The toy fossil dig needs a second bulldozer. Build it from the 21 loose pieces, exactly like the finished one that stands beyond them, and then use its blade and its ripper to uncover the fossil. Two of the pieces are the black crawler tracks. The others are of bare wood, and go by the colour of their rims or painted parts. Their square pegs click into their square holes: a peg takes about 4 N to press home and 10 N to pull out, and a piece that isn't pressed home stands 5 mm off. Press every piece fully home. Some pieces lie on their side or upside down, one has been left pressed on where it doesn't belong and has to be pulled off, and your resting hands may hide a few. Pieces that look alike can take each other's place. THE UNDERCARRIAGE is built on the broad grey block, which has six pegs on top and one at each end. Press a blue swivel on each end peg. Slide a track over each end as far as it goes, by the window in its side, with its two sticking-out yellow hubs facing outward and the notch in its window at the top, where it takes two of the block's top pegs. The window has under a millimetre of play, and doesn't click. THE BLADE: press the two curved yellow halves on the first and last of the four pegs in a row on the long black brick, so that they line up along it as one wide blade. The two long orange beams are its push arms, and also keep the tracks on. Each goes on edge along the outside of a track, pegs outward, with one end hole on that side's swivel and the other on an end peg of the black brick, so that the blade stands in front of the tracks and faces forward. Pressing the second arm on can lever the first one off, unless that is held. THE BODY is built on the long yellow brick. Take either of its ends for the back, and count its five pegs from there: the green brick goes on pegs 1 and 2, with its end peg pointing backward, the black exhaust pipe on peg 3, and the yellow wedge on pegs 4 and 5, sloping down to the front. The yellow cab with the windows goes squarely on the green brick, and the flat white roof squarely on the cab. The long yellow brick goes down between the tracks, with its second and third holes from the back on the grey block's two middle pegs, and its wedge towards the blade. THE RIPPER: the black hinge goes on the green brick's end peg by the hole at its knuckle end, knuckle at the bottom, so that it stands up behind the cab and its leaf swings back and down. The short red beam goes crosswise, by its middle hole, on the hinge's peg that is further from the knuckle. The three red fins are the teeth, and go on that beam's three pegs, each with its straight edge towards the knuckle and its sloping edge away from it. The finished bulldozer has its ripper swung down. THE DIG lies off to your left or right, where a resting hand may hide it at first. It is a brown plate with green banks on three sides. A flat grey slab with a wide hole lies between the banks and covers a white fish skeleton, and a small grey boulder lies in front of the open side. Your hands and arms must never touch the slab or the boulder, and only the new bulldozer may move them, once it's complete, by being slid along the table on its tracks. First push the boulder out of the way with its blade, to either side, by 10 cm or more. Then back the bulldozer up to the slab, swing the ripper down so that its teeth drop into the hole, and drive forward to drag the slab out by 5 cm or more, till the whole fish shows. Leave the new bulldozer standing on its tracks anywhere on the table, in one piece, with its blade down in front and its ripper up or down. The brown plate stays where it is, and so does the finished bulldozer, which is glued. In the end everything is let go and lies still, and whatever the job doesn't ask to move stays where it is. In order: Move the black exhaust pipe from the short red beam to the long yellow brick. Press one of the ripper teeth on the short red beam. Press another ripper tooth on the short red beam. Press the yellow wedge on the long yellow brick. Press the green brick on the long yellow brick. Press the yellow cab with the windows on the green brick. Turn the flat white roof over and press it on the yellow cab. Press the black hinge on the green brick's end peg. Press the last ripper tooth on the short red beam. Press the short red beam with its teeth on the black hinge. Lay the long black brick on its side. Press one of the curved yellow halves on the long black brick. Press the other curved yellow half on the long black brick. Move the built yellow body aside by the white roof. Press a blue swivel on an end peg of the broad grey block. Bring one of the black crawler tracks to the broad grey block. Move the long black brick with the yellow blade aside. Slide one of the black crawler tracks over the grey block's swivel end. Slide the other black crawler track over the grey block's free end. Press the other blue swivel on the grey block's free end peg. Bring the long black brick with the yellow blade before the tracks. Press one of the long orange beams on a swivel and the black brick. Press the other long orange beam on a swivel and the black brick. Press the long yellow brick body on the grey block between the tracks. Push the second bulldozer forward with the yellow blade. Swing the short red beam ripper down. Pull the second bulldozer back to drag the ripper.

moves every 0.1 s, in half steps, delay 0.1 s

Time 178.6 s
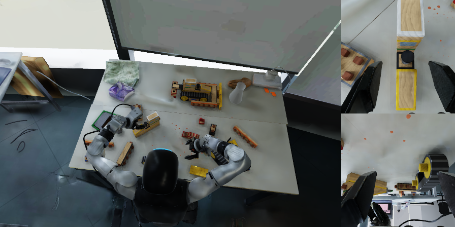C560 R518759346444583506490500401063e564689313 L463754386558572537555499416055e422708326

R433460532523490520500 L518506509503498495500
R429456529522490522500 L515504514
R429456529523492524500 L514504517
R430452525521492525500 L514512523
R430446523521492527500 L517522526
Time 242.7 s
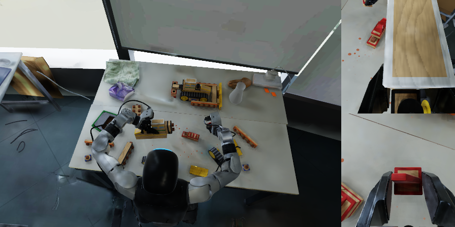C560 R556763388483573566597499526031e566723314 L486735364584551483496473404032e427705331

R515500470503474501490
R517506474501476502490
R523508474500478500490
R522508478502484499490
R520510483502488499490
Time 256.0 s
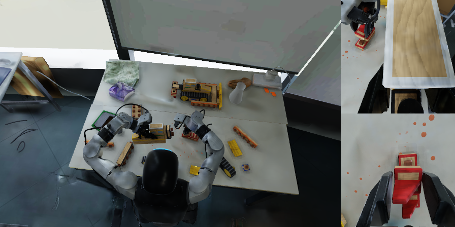C560 R520762376478597509541501591031e547710333 L485727355584551483496473404032e421700324

R492512507503498501490
R494512506
R493512504503496501490
R495512504
R497506503
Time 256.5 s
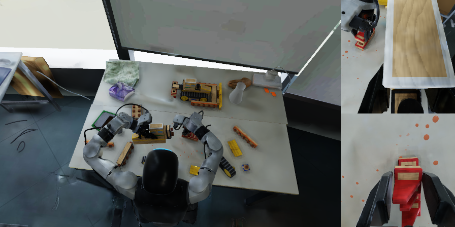C560 R519765376478597509540501592031e546712333 L485727355584551483496473404032e421700324

R497500505
R497498505
R499498504
R497498503
R497496503
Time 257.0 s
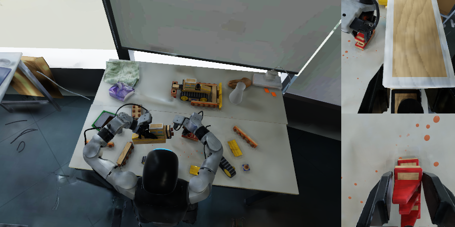C560 R519766377478597509539501592031e546713334 L485727355584551483496473404032e421700324

R497498503
R499498503
R499498503
R499498503
R497498503
R497498503
R497498503
R491498505507494489490
R485500505515488474490
R486504502515488470490
R494506502514494470490
R501506502509500482490
R501504504506500492490
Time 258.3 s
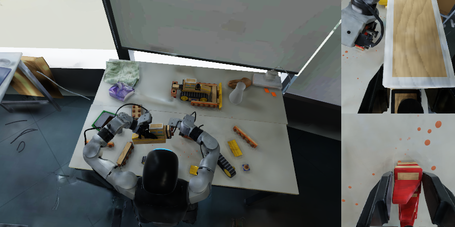C560 R517767377491598515533489594031e543713335 L485727355584551483496473404032e421700324

R503504501
R499508498
R504506501
R510502505
R513500506
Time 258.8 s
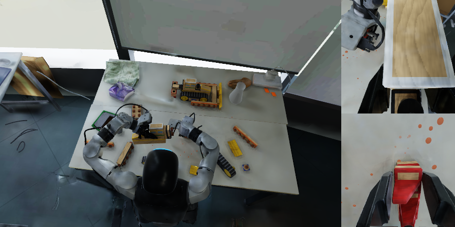C560 R518769377494598517532486594031e543714335 L485727355584551483496473404032e421700324

R515500508
R512502505500500513490
R507502502500500525490
R501502502490500533490
R489500499479498532490
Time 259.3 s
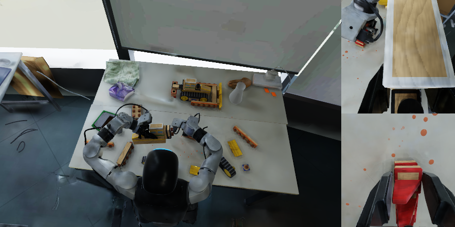C560 R521770378487598517534489593031e546715333 L485727355584551483496473404032e421700324

R484500497483498518490
R486502494494500506490
R489502493
R489500493
R492500494
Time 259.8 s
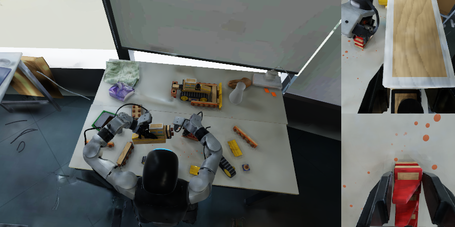C560 R520770378479597511534497594031e546715333 L485727355584551483496473404032e421700324

R494500496
R494500496
R494500496
R494500496
R494500496
R494500496
R495500497
R497502497
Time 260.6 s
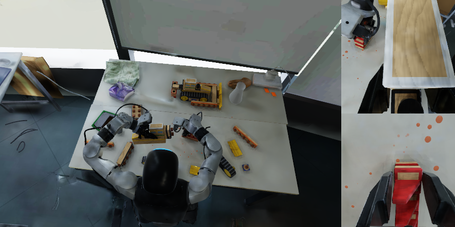C560 R519770377478597510534498594031e546715333 L485727355584551483496473404032e421700324

R497502499
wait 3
R499502503
R499504503499498503490
R499512498496498501490
R502520493496500499490
R504526486492500496490
R507528481488500495490
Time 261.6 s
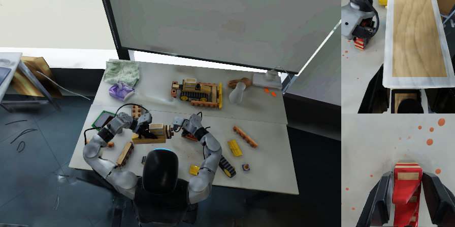C560 R518771377476597509534500594031e546716333 L485727355584551483496473404032e421700324

R508528480490500495490
R508534474492502496490
R509532476491502499490
R510532478487502500490
R508524485489502499490
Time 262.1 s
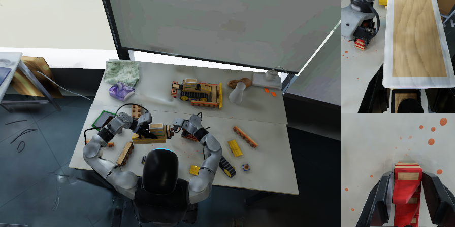C560 R518771377476597509534500594031e546716333 L485727355584551483496473404032e421700324

R505514490495500497490
R503506497499500496490
R503498503503500497490
R503498503
R501496504
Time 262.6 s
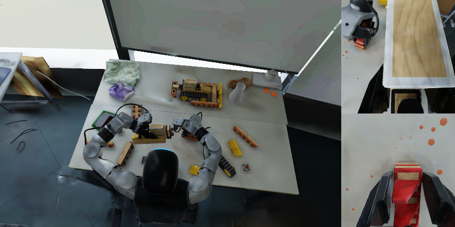C560 R518771377476597508534500594031e545716333 L485727355584551483496473404032e421700324

R503498503501500497521
R503498503501500497521
R501498504502500499518
R503498503
R503496503
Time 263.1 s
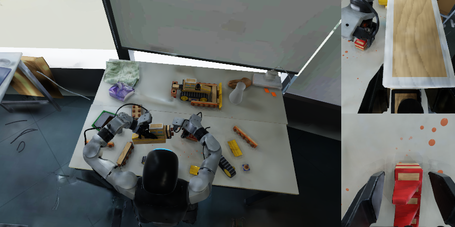C560 R518771377476597508534500594051e546716333 L485727355584551483496473404032e421700324

R503496503
R503498503
R503498503
R503498503
R503496503
R503498503
R503498503
R503498503
R503498503
R503496503
R503496503
R503496503
R503496503
R503498503
R503498503
R503498503
R503496503
R507472502
R511448501
R513430500
R510428497
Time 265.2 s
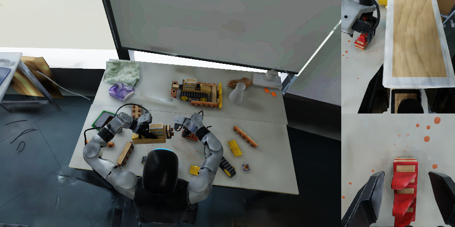C560 R520766377476597509534500594051e547713333 L485727355584551483496473404032e421700324

R520444491495500485500
R534458487488500470500
R536480486488502468500
R535496493491504471500
R532502496495504477500
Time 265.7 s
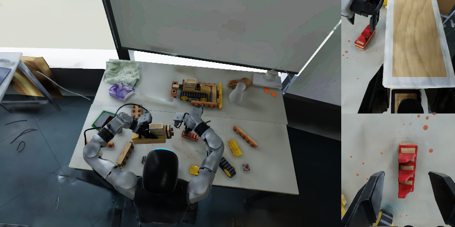C560 R523756375488599503532501595051e545705334 L485727355584551483496473404032e421700324

R527500500497502478500
R525498500498504482500
R518498503500504487500e488482502
R513496506502502493500e492482501
R508498504
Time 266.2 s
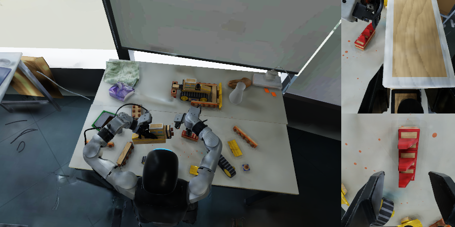C560 R526756373499600499533501594051e543703335 L485727355584551483496473404032e421700324

R508500504
R506496504
R506496506
R506496504
R506496504
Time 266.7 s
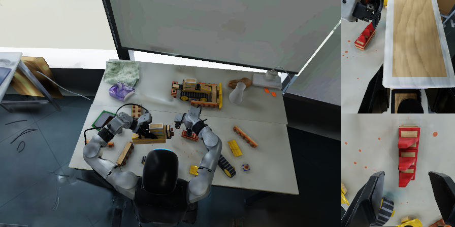C560 R527757373500600499533501594051e543702335 L485727355584551483496473404032e421700324

R504496505
R504496505
R504496505
R503496503
R503496503
R503498503
R503498501
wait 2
R503498501
R503498501
hold
R501518502 L497516509510502505490
R501540504 L493530519520504508490
R499548503 L488548529525504511490
